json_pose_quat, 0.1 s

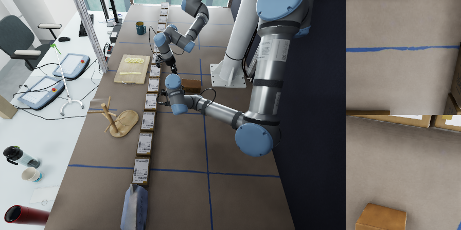R 400 107 91, -39 2 -92, 14 -99 -9, 88. L 421 353 133, 0 -48 -88, 100 -1 0, 87. Camera 408 1111 1003, 1 -57 -82, -100 -3 1
{"right": {"position": [0.400, 0.107, 0.091], "rotation": [0.028, -0.977, -0.079, 0.197], "gripper": 0.088}, "left": {"position": [0.421, 0.353, 0.133], "rotation": [0.174, 0.688, 0.682, -0.176], "gripper": 0.087}}

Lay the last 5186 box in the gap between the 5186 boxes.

{"right": {"position": [0.364, 0.157, 0.089], "rotation": [0.014, -0.966, 0.034, 0.254]}, "left": {"gripper": 0.088}}
